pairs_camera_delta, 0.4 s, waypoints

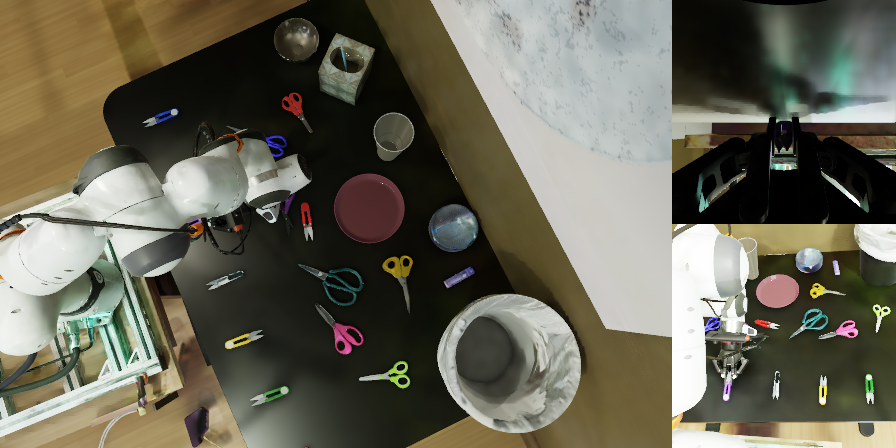R -354 -12 1417, -82 36 45, 34 93 -12, 19. Camera 1414, -1 -13 -99

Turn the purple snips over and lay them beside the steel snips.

position x=+2 y=-2 z=+2 rotation rx=+0.2 ry=+0.6 rz=-0.1 grip=+13
